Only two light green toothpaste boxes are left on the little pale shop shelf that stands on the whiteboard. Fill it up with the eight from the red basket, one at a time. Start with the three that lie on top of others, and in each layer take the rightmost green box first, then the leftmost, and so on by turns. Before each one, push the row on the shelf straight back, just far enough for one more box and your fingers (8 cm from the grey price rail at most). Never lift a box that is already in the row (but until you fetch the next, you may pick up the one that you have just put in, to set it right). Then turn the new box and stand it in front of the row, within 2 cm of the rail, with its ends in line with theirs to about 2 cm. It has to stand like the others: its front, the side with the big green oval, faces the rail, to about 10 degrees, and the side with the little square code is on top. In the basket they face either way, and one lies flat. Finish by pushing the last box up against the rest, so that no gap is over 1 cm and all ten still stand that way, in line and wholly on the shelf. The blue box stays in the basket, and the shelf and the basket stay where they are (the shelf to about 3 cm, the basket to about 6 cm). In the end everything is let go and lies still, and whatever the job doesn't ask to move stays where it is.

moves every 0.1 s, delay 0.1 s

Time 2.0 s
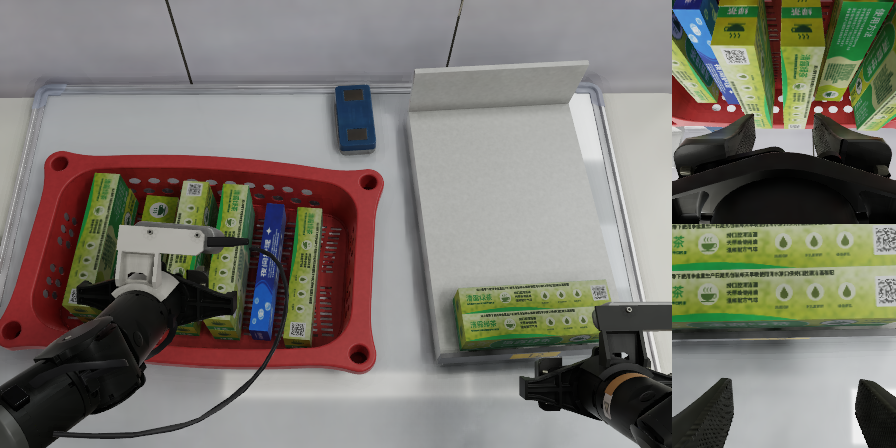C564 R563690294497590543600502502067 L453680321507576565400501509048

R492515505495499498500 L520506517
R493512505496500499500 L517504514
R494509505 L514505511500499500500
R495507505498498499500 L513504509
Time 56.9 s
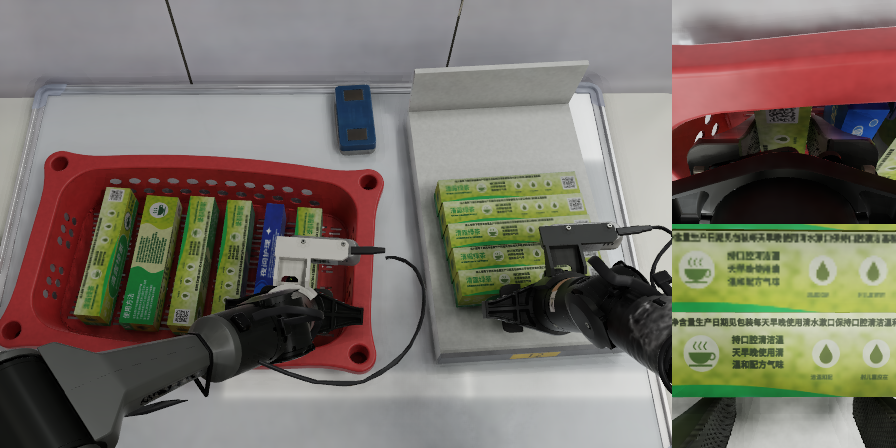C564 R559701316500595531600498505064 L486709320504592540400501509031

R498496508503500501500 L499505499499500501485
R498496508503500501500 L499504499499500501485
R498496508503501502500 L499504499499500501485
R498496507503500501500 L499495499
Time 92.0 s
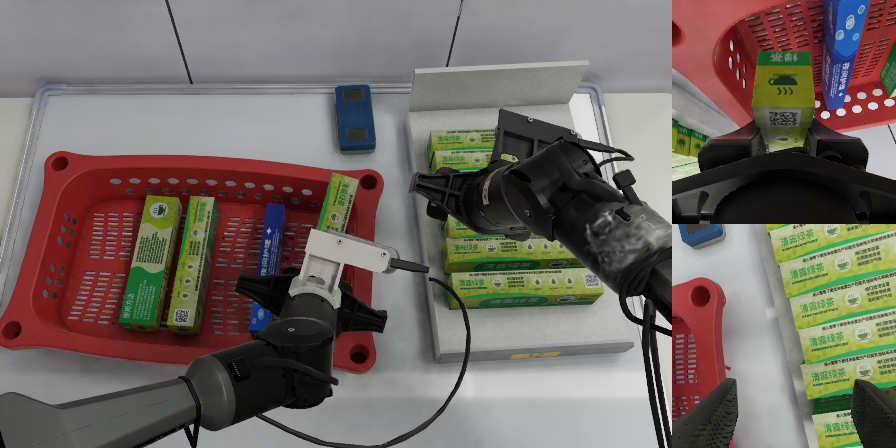C564 R532671337489592537596520479062 L493686321504578563405485526026

R483502485491504499500 L529483501507504502490
R485506485491503498500 L524485501507504501490
R487508486491503498500 L520486502506503501490
R487509487492503497500 L519486502506503501490
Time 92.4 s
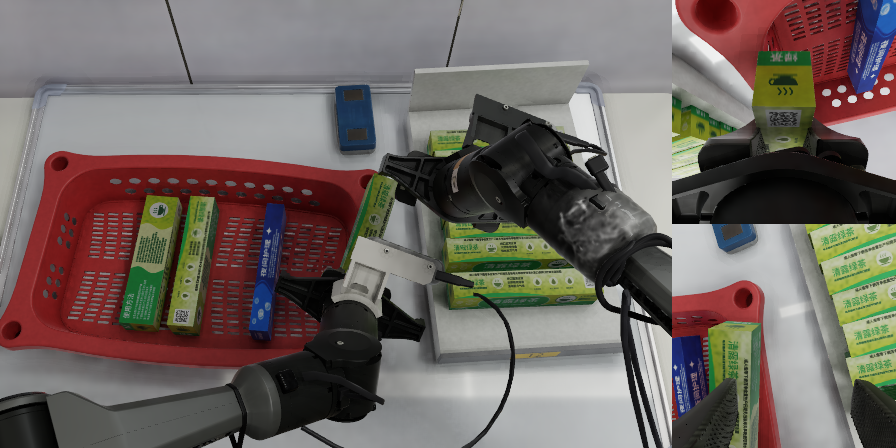C564 R523667338486592537594524475062 L503686320505575566407481530026

R491510487492503497500 L517486502506502500490
R494512486492502496500 L511485503506502500490
R497513487492501495500 L507485503505501499490
R499514486493501495500 L504485503504500499490
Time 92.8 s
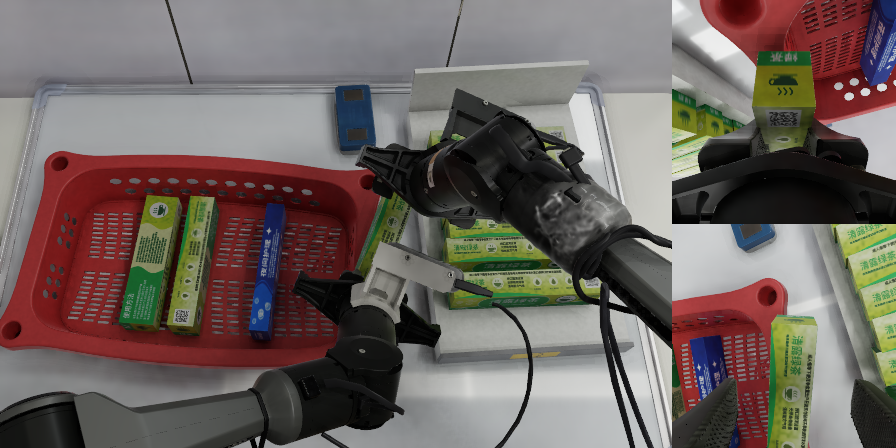C564 R517666339484592537592527472062 L507686320506574567408478532026

R500514487493501495500 L503485503504499499490
R500514487493501495500 L503485503504499499490
R499514488493501495500 L503485503504500498490
R501514487493501495500 L503487503503500498490
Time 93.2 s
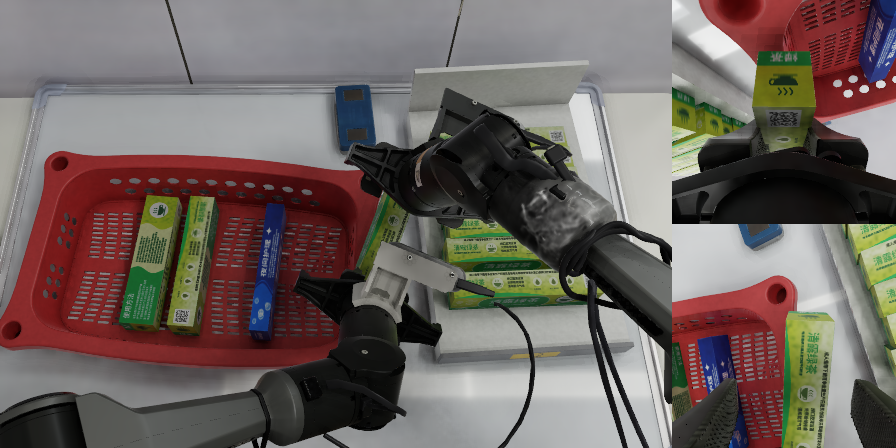C564 R514666339484592537591528471062 L507685321506573568408477532026

R504513486493501494500 L502491502
R507513486493500494500 L501492501
R508513485494500494500 L500495500
R509514485493500494500 L500497500
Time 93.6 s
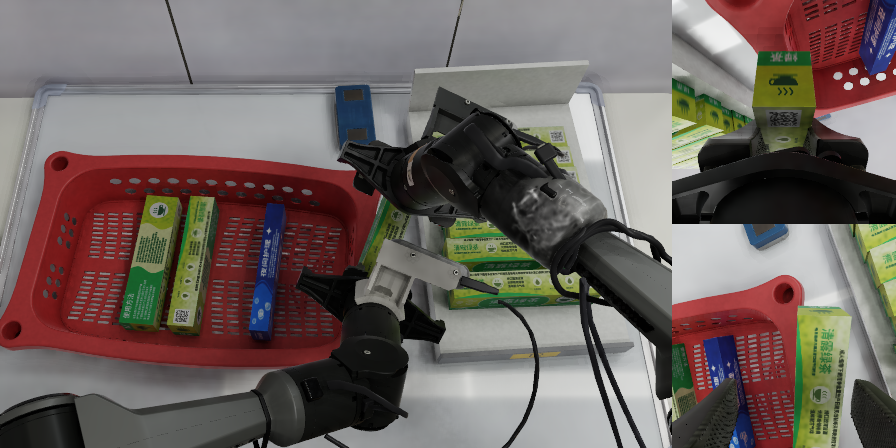C564 R513666339484591537591529470062 L508683321506572569408477532026

R509514485493500494500
R508512487494500495500
R506510490496500496500
R503506494498500498500
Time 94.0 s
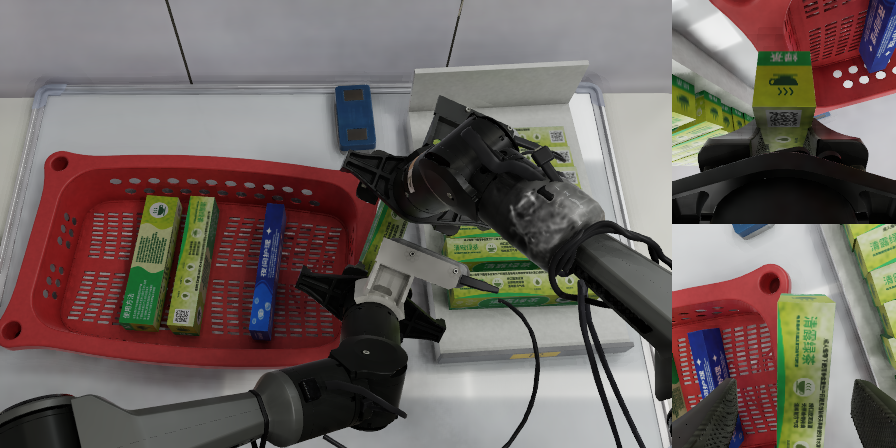C564 R514668337487593533592524469062 L508683321507571570408478531026

R501503498
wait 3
R499507502
R497515504
R496522508
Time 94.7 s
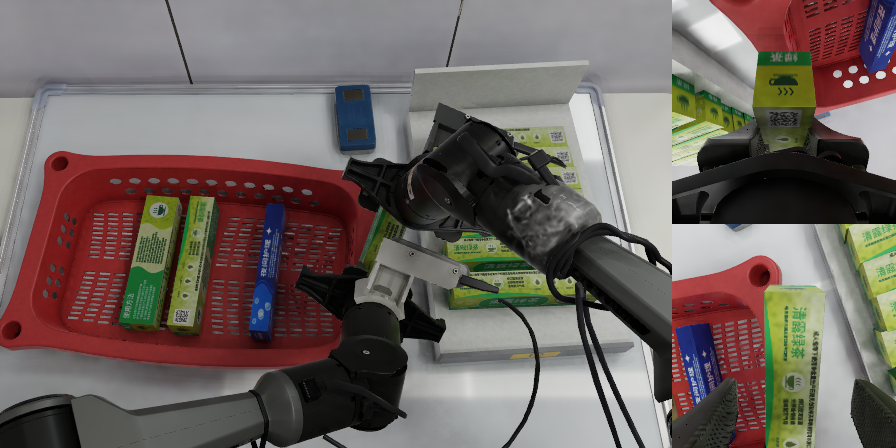C564 R515670335489594531592522469062 L508683321507571570408478531027

R495525511
R496521511
R497516510
R498509509
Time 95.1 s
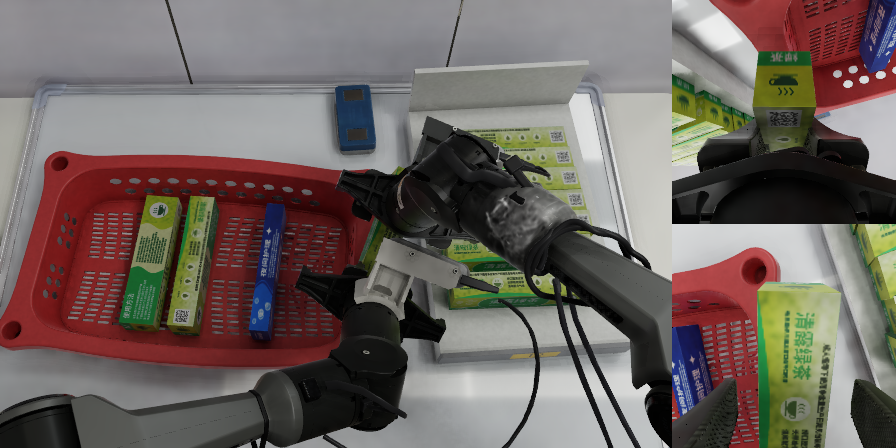C564 R513678337489595530593521469062 L508683321507571570408478531027

R499505507
R499502506501500501460
R500501505501500501460
R500500505501500501461
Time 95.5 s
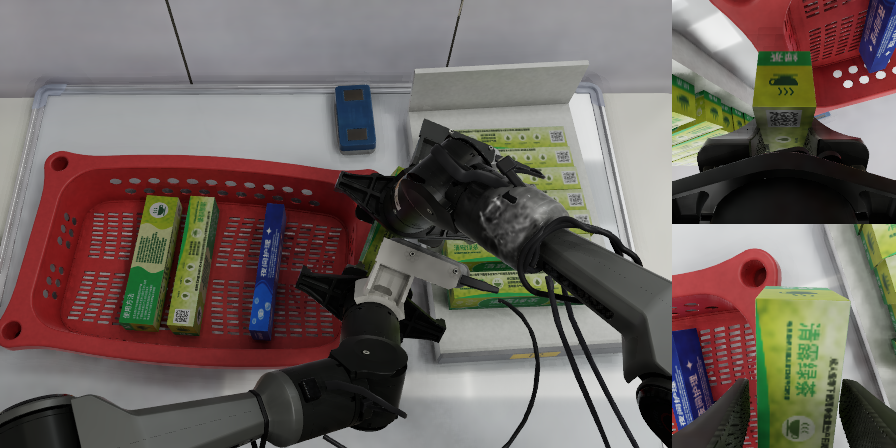C564 R513680338489595531593521469040 L508683321507571570408478532027

R500499504501500501480
R500499504501500501484
R500499504501500501485
R500499504501500501485
R500499504 L499500500500500500528
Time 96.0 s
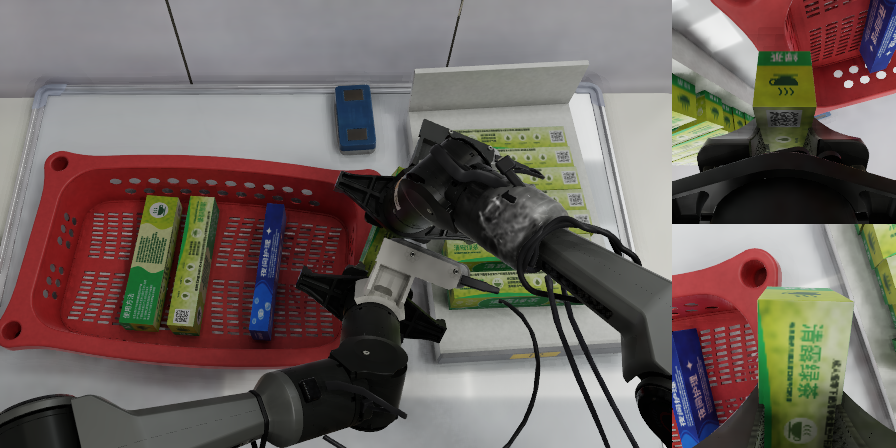C564 R513680338489595531593521469026 L508683321507571570408478532027

R500499504 L500500500500500500528
R500499503 L500500500500500500520
R498497500 L499503500
R497496499 L499504499
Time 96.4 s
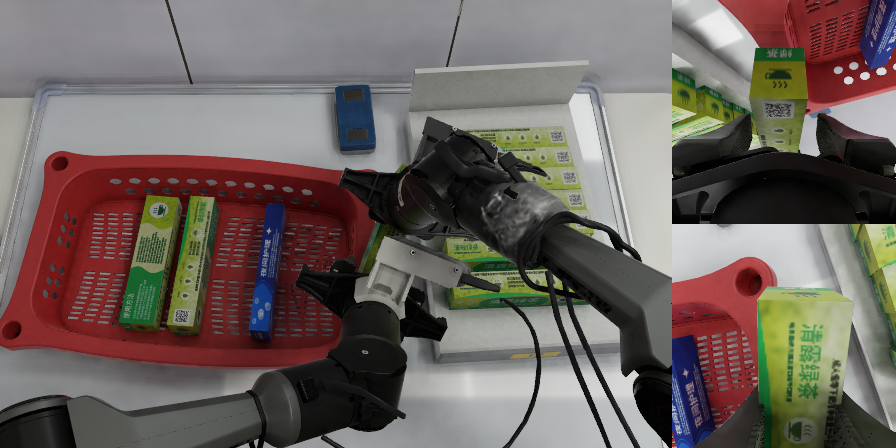C564 R514681339489594531593521469026 L508681321508571570408478532053

R497497498 L499503499
R498497498 L499503499
R498497499 L498495491
R498497499 L498486482
R501496495500496500490 L492479477498500500500
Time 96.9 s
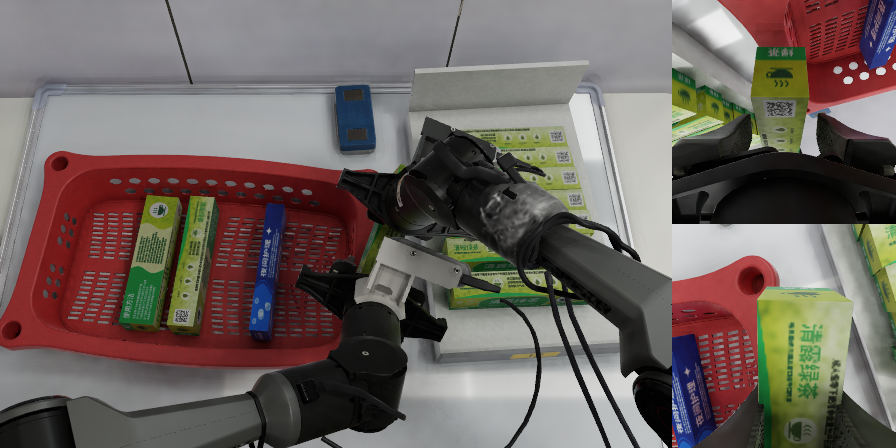C564 R514681339489594531593521469026 L508680320507571570408478531053

R504495492499492499490 L487476475496500500500
R509494486498485498490 L476481483493500499500
R513496482497480496490 L466489490490500500500
R516498479497478494490 L459497496489499499500
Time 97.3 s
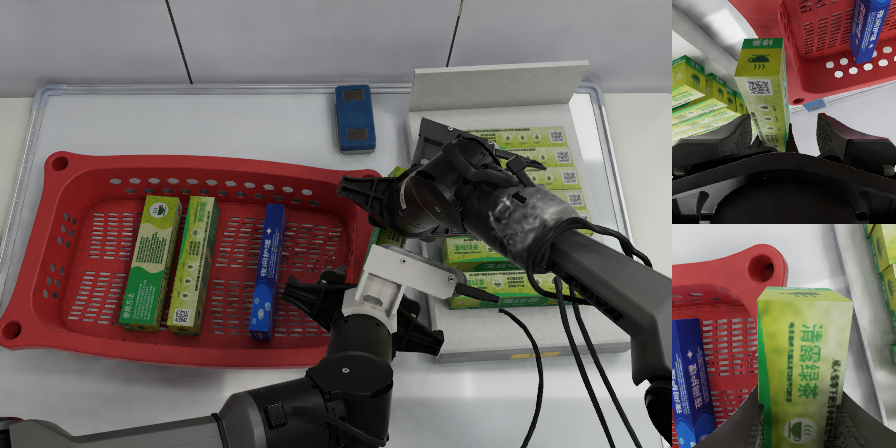C564 R514679336485594530596521480026 L505672314509572568407482532053

R517500478497477494490 L457502501489499498500
R517502478498477494490 L459506505489499498500
R517503478498476494490 L462509506489499497500
R517503478498476493490 L465512509490499498500
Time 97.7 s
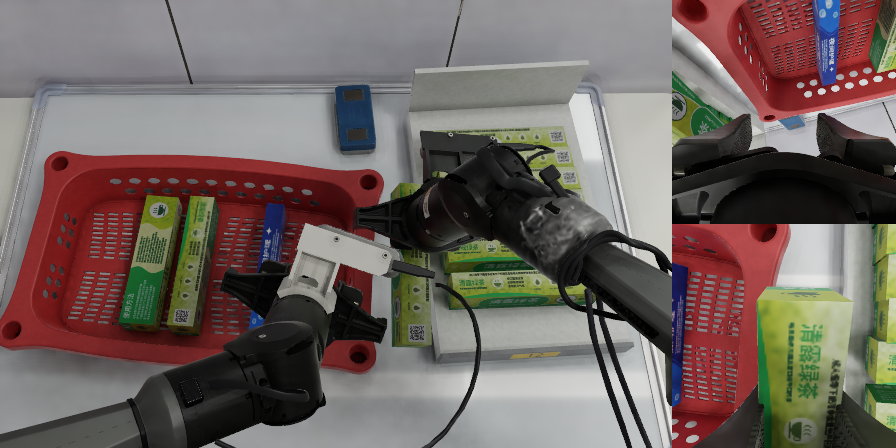C564 R518678330483596524599516505026 L490671315507580560405486530053

R517502479499476493490 L466515510491498498500
R517502479499476494490 L468517511492498499500
R517503480499476494490 L468518512492497499500
R517503480498476495490 L468518511493497499500
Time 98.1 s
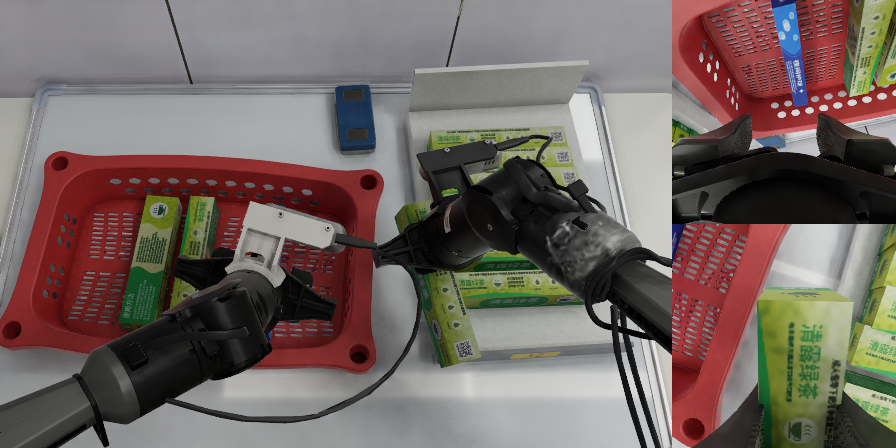C564 R523679324483596521594510532026 L477675319505585552404489526053

R516504479498476495490 L468518511493497499500
R517504477498476495490 L468518510494498498500
R517505476498476495490 L468517510494498498500
R517506474497476495490 L467517508495498497500
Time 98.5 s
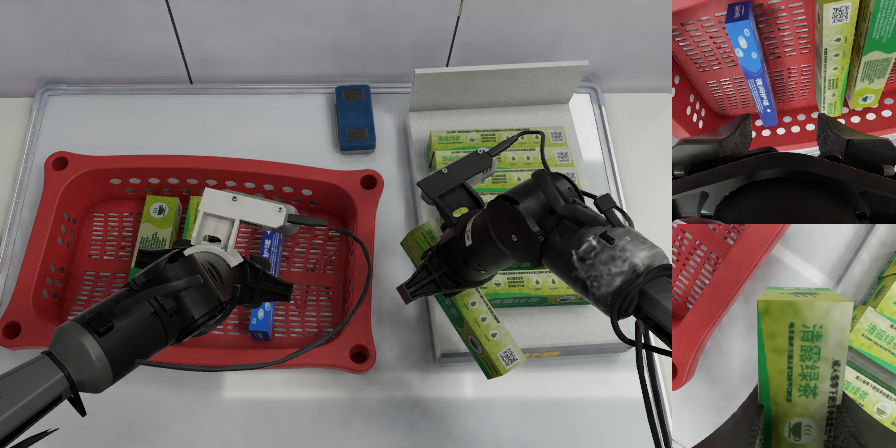C564 R527679318483597516583505556026 L465680323502589546403491521053

R517507473497476495490 L467516508496497497500
R518508472497476496490 L467516508496497496500
R518509472496476496490 L467516508497497496500
R518511474496476496490 L467516508497497496500
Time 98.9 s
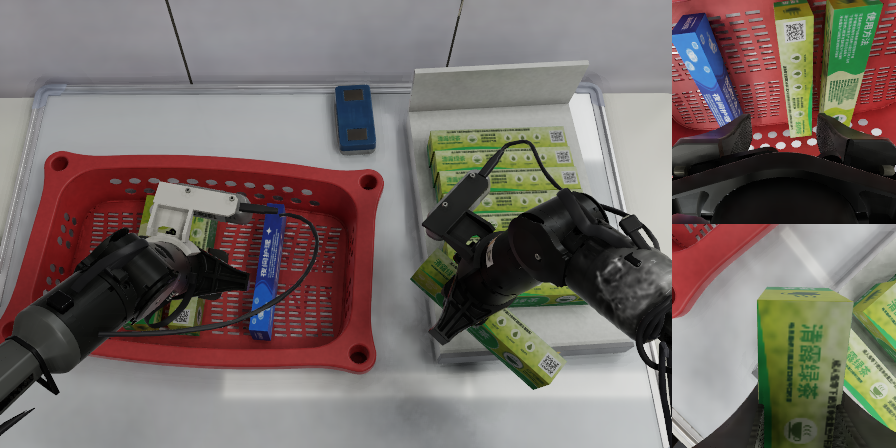C564 R532680310483598511565503576026 L452686325501592540402493517053

R518512475496476495490 L467516508498497495500
R518512480497476495490 L467517509499496495500
R518513484497476495490 L467519509499496496500
R513509490497483497490 L480515506500498497500
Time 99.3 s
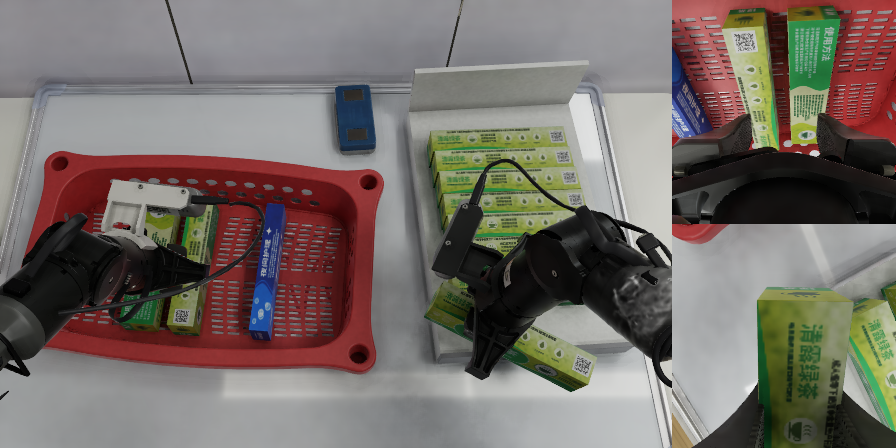C564 R537683304485599505542502591026 L440690327502593537401497512053

R513510494498483497490 L485519505500498498500
R513511497498483496490 L489522504
R512511497498486496490 L491519504
R512513501498485496490 L495513502
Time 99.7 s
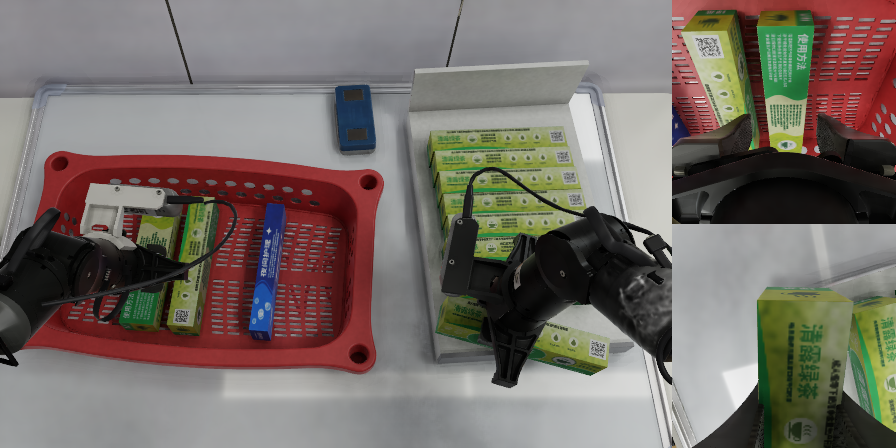C564 R541685304486599503524500597026 L435695329502593537400499509053

R513515504498485496490 L500507502
R513515506498485496490 L501505501
R510512504498490496490 L501505501
R508511503499492497490 L501505501
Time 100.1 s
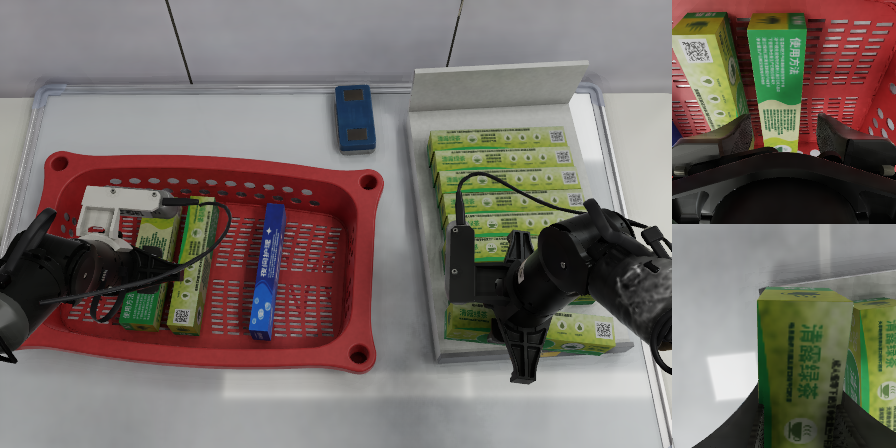C564 R543688305489599501508500600026 L433696329502593537400499509053

R507510503499494497490 L502505501
R508511504499493497490 L501503500
R508512503498493497490
R508512504498493497490
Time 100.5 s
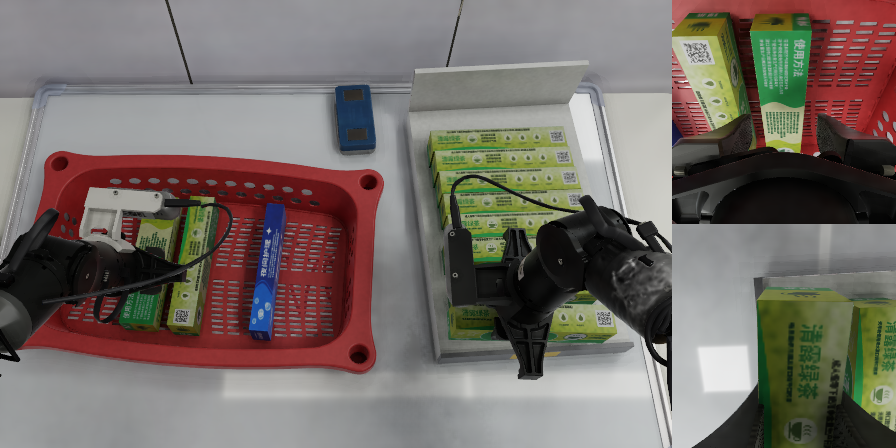C564 R545690307490599502501498600026 L434697329503593537400500509053

R508511503498495498490
R506508501498497498490
R505506500
R504505499
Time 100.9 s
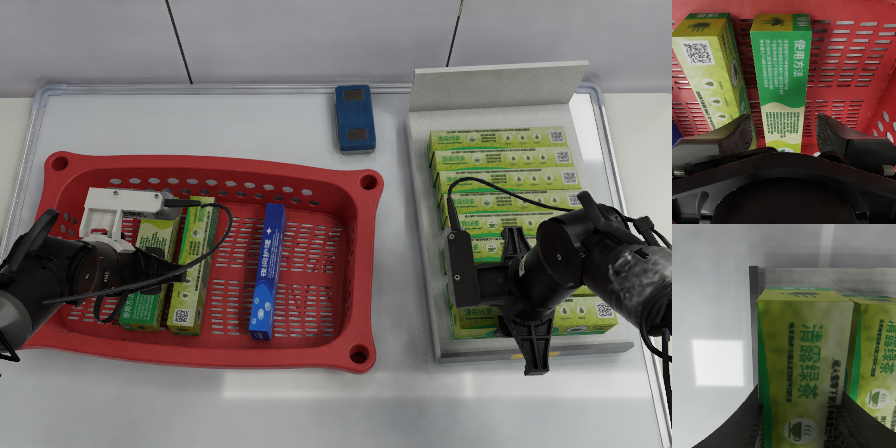C564 R546691308491600501496498600026 L434697329503593537400500509053

R503505499
R504505499
R504505499
R503503499
R502502499
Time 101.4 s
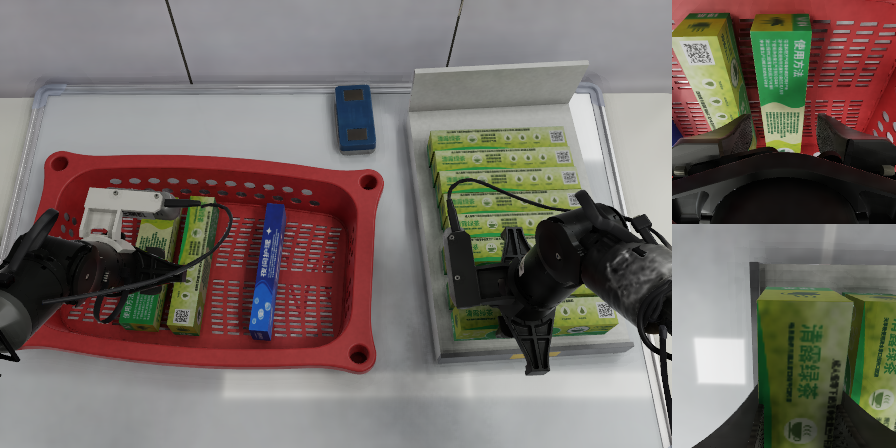C564 R546692308492600500495499600026 L434697329503593537400500509053

hold
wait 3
R503509501500499499490
R506518502500499498490 L500500500500499499500
R505523501
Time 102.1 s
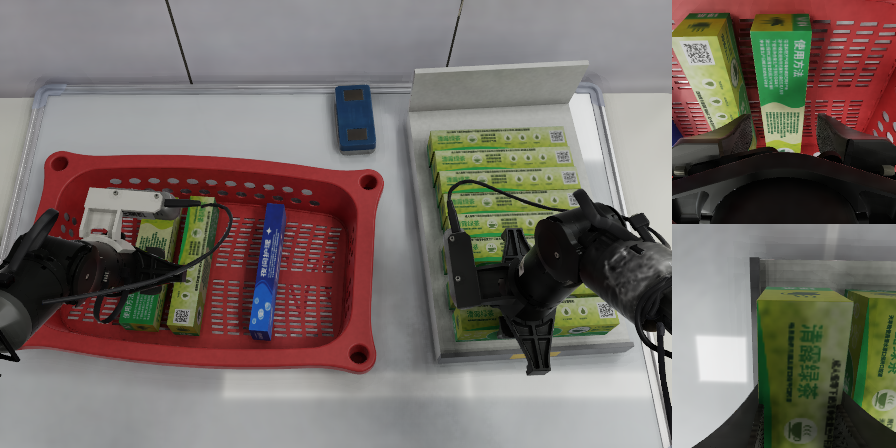C564 R547694308493600499495500600026 L434697329503593537400500509053

R503523500
R501516499
R500511499
R500506499501500500520
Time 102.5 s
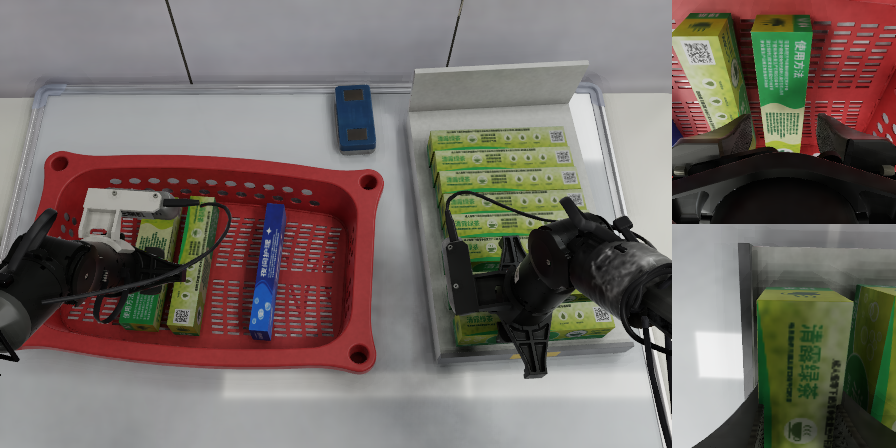C564 R548700309494600499494501600026 L434697329504593537400501509053

R501504499500500500520
R501503498500500500514
R501502498
R500502498
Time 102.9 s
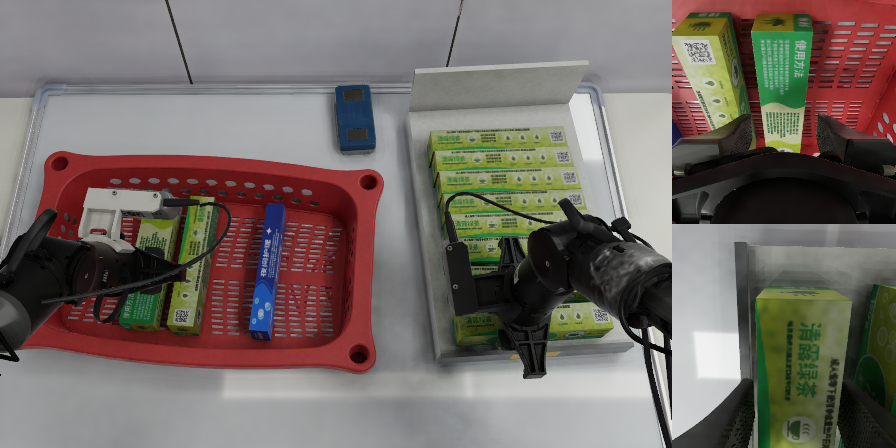C564 R548700309494600500494500600044 L434697329504593537400501509053

R500502498
R500491498
R500479497
R501468496500503500500
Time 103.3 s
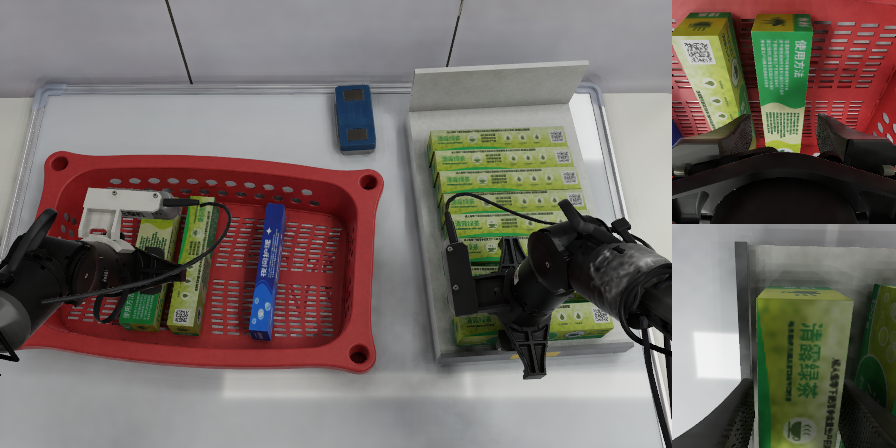C564 R548700309494600500494500600044 L434697329504593537400501509053

R501461496501506500500
R502469494503513501500
R502479491504519502500
R503488489504524502500
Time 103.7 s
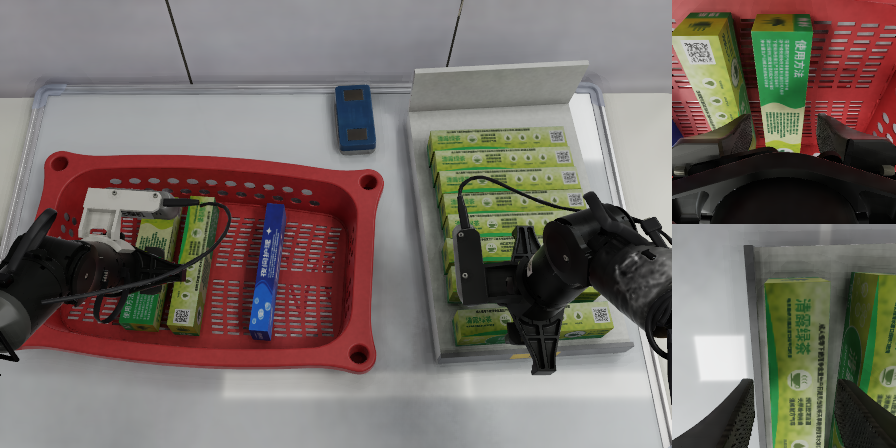C564 R549690308493600503502497600044 L434697329504593537400501509053

R503493487504525503500
R503495488504526503505
R503495491506526504505
R503495491506526504506
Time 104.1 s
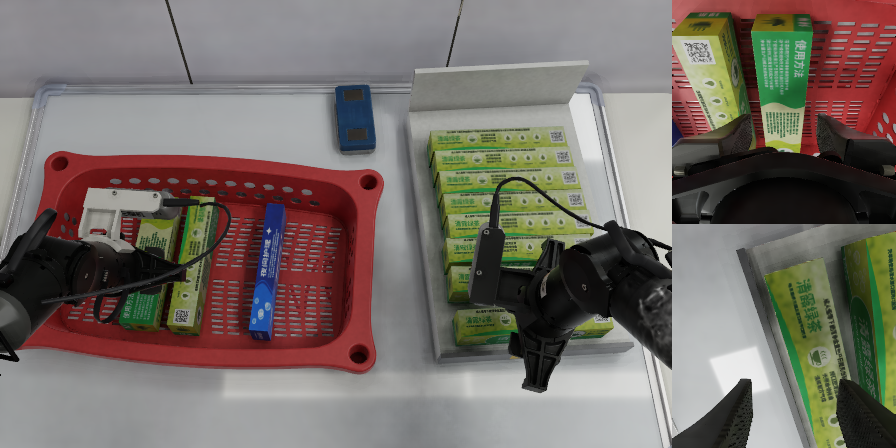C564 R550689304493599508529494596047 L434697329504593537400501509053

R504495491506526504500
R504496490505526504505
R504497490505526504500
R504498490505525504506
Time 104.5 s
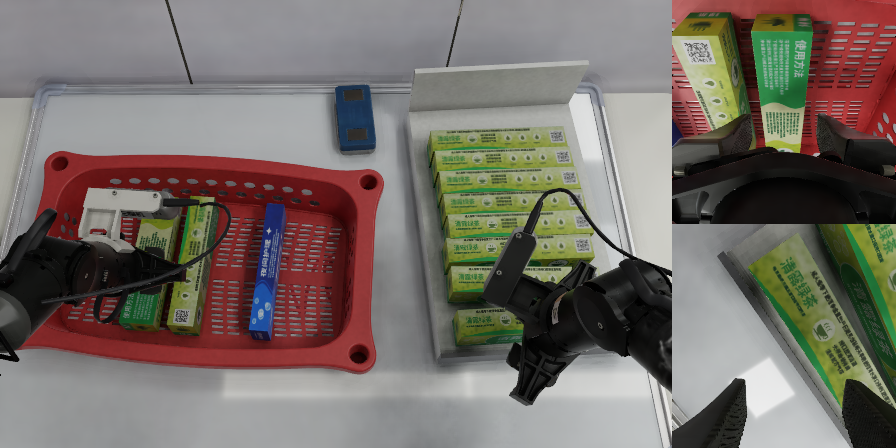C564 R552688300494599515554491583053 L434697329504593537400501509053

R505499490505525505500
R505500490505526505505
R505501491505526506500
R505503494505526506506
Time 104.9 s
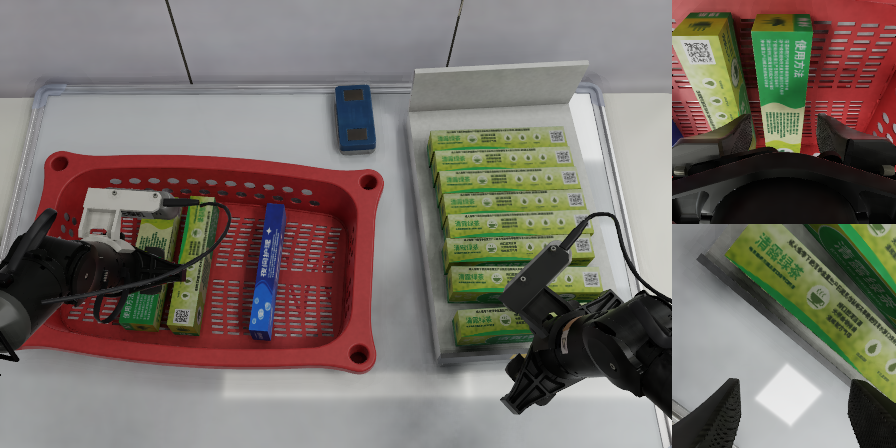C564 R554689297495598521575490565060 L434697329504593537400501509053

R505505496505526506500
R504508499505525506500
R504510502505525507500
R503512506505523507500
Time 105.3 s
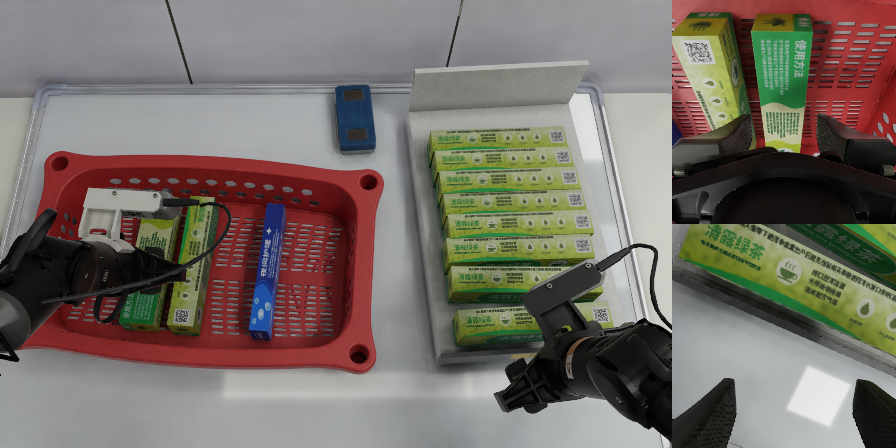C564 R556692295498597526591491541064 L434697329504593537400501509053

R502511508505520506500
R502510508504517505500
R502508506502512503500
R502507505502510502500
